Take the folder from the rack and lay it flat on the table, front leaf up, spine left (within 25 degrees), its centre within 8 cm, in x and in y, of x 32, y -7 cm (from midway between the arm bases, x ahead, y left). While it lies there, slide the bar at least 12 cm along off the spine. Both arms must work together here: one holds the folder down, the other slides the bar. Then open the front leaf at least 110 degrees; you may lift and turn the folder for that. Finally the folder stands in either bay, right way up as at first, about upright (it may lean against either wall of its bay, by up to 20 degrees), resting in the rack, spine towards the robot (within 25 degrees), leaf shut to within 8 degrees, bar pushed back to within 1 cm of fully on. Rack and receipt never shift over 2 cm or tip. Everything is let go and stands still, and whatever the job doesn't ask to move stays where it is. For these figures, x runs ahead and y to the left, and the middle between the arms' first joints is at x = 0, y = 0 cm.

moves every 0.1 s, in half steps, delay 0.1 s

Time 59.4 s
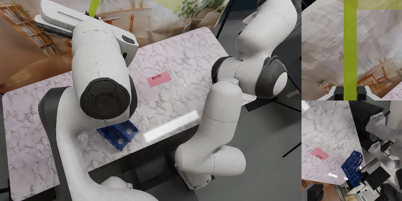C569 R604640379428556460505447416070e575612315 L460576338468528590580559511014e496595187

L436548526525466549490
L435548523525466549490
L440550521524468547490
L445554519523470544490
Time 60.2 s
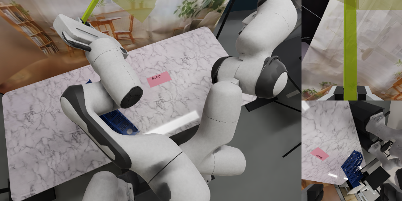C569 R604639379428556460505447416070e575612315 L448591349446496584547582534014e516610211

L526592472489512495490
L532594470485516490490
L534600470482518486490
L533606472479520483490
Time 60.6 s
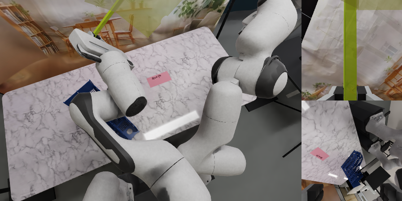C569 R604639379428556460505447416070e575612315 L452601347449501586547584527014e517611208

L520584478483516484490
R496496500 L517584479483518484490
R491492501 L517584479481518484490
R487488501 L522594477478520485490
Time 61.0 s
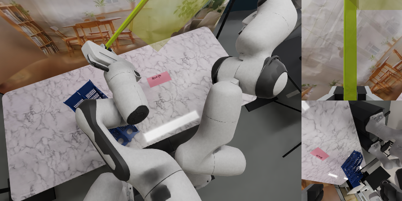C569 R604639379428556460505447416070e575612315 L459615345458514590555582513014e511605200

R487490499 L517576479482518486490
R476478501 L520580478482518486490
R462468502 L520584478480520485490
R451458504 L524594477478522485490
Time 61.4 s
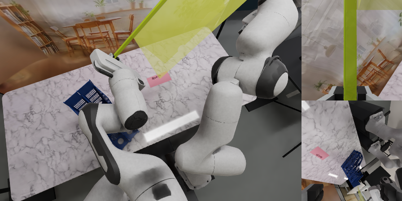C569 R602637380428557460505447416070e575611315 L465625343467525591561579500014e504599196

R457464504 L516576481481518488490
R449456503 L518578482481518488490
R441448502 L525580480481520488490
R431440505 L532588479480522485490
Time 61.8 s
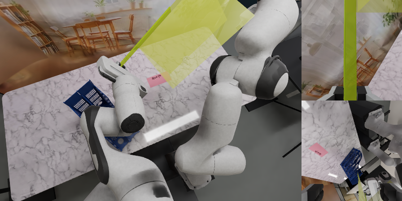C569 R596631380428557460505447415070e572609313 L469636341477537590566574487014e495592196

R441452502 L527572481486518488490
R439450501 L522564483487516490490
R438448503 L515560484489514491490
R432442503 L513560484487514490490
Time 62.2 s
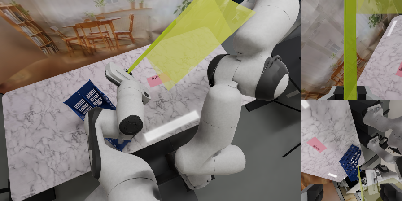C569 R589623381429557459505447415070e569606312 L474645339486545588568569476014e488587197

R445454502 L506548485490510492490
R444450501 L503540488492508493490
R440446499 L498532488496506494490
R433440501 L497530490495506496490
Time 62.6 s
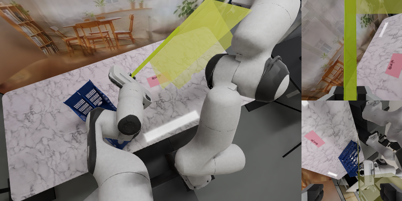C569 R579614382428557460505447415070e566602309 L478652338493551586569565467014e482584200

R448456501 L494522489
R444458488 L490516492
R439462480 L489510491
R443468477 L486508492
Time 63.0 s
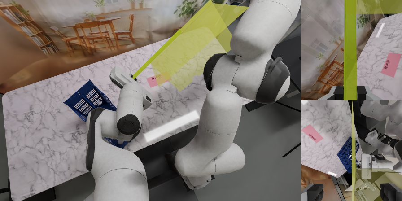C569 R571606381429557460505447415070e564600307 L479655338496553585569563464014e479583202

R442482468 L486506492
R451500465 L486506492
R459512464 L488506493
R471518471499506502500 L491504494
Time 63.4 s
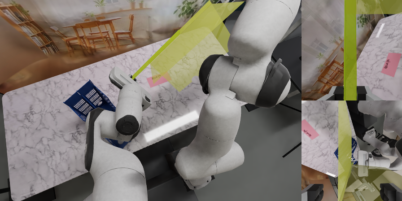C569 R562601378430557458506446416070e559595302 L478655337496553585569563464014e479583202

R477524476501506503500 L497502497
R482528480
R486530481
R487530484
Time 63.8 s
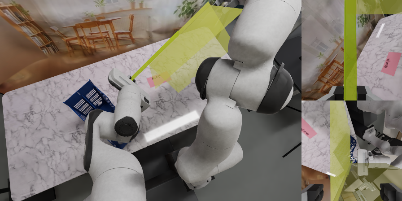C569 R558602375429557459506446416070e555591297 L477656336496553585569563464014e479583202

R487528484
R493526486
R494526487
R494526487
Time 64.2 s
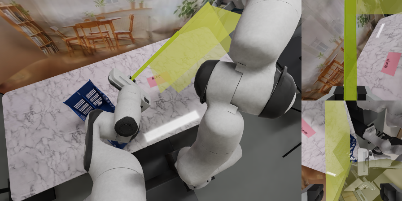C569 R556603374428556459505446416070e554589294 L477656336496553585569563464014e479583202

R496526490
R499522491
R500520494
R504520495
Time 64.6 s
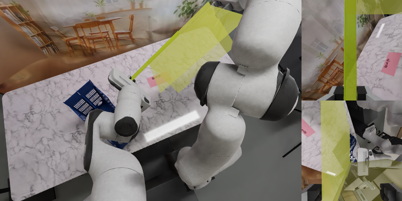C569 R554604373428556459505446416070e553588292 L477656336496553585569563464014e479583202

R504520495
R504520495
R504516495
R502510496
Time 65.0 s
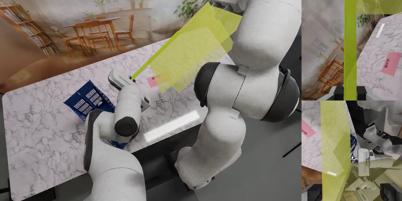C569 R554606372428557460504446416070e553587291 L477656336496553585569563464014e479583202

R503504499
R503502499
hold
hold
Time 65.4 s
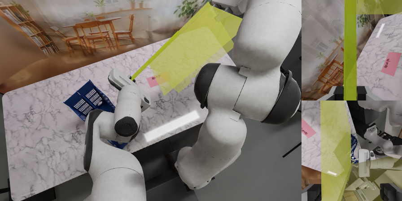C569 R555607372428557460505447416070e553587290 L477656336496553585569563464014e479583202

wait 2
R504496506
R509492510498498499500
R521488523497496501500
R528484531495496502500
R530486534495496502500
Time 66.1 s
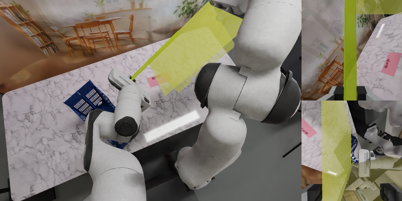C569 R556606372427557461505447415070e553587291 L478655337496552585569563464014e479583202

R525496538491494501500
R518502540491492501500
R515504538491492501500
R514506536490492498500
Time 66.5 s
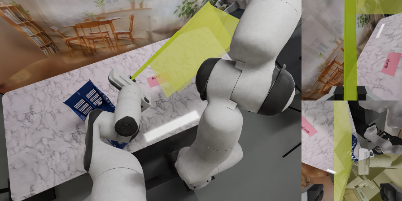C569 R559604375426555460506447415070e555590296 L478655337496552585569563464014e479583202

R511506530490494498500
R510504528490494498500
R511506526489494500500
R510506523489494500500 L505500498
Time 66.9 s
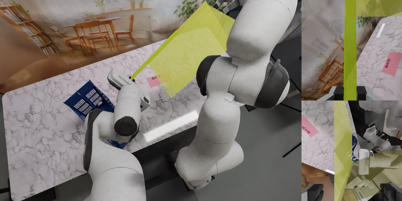C569 R560605379427554459508446416070e557595302 L477655337496552585569563465014e479583202

R508508518490494498500 L505500498
R507508514492494499500 L505500498
R504506510492496499500 L505500498
R503502508494496500500
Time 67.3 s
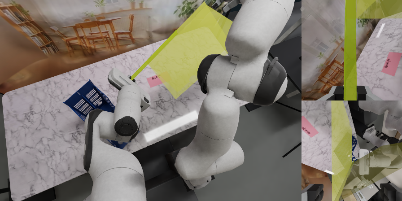C569 R561605381427554457508445417070e559597305 L477655337496552585569563464014e479583202

R504500506493496501500
R504500506494496500500 L496500500
R505500504 L496502500
L496502500
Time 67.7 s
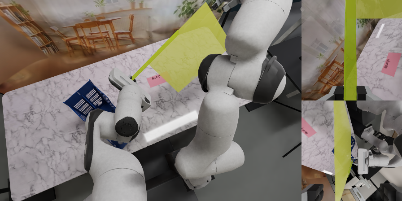C569 R562606381427552455510443419070e560599307 L478655337496552585568563464014e479583202

R497496501 L496502500
R496494500 L496502500
R496494498 L496502500
L496500500
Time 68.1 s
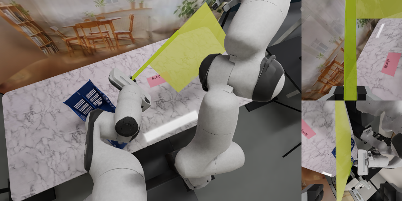C569 R562606382429553453510442419070e561600308 L478655336496552585568563464014e479583202

L496500500
L496500500
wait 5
R496506505
R491512511498500504500
R480524518496498505500
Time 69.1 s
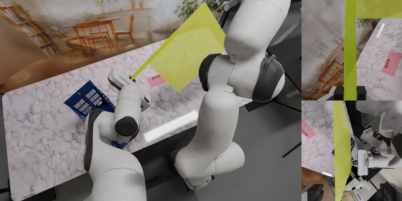C569 R562606382429553454510442419070e561601308 L477655337496552585569563464014e479583202

R471534523496496505500
R474536522
R473534513
R474530507497498501500
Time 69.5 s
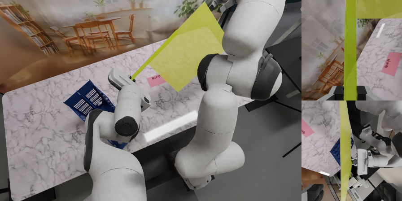C569 R559609383428550451513440421070e560602310 L477655337496552585569563464014e479583202

R474524500
R477522497
R482520497
R483518493
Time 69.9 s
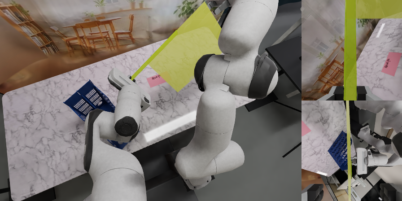C569 R555612384428547448515438423070e558602310 L477655337496552585569563464014e479583202

R485514490505500498500
R487514488
R490510492
R496510494505500498500
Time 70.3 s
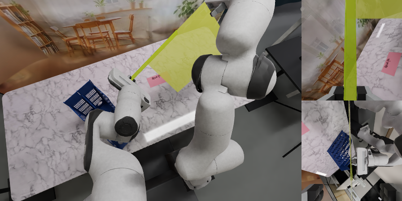C569 R553613383428546448515437424070e556601309 L477655337496553585569563464014e479583202

R500508496505500498500
R501508498506500496500
R501506498506500496500
R501506498506500496500
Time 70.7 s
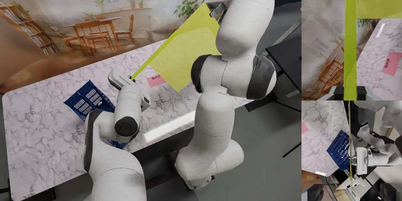C569 R553614382428546448516437424070e555600308 L477655337496553585569563464014e479583202

R499504497505500498500
hold
hold
hold
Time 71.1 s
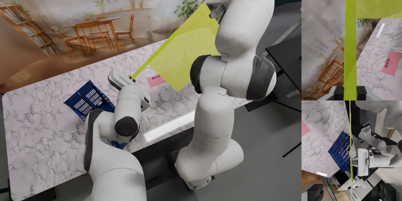C569 R553614382429548449515439422070e554599307 L477655337496553585569563464014e479583202

hold
hold
R501502503500500500460
R501500503500500500460
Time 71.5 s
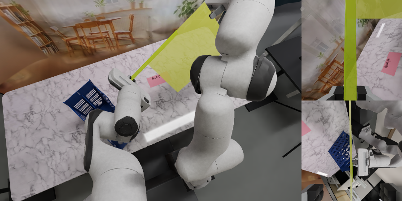C569 R553614382429548449515439422070e554599307 L477655337496553585569563464014e479583202

R501500503501500498460
R501500503500500500468
R501500503500500500489
hold
